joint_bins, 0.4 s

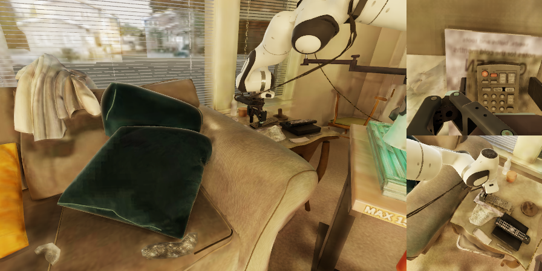R joints 14 78 -48 -87 68 133 62, 579 -302 26, -3 -5 -100, 86 -51 0, 76. Camera 224 786 462, 51 -75 -42, -83 -56 0

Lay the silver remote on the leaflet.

131 120 124 122 125 123 128 220
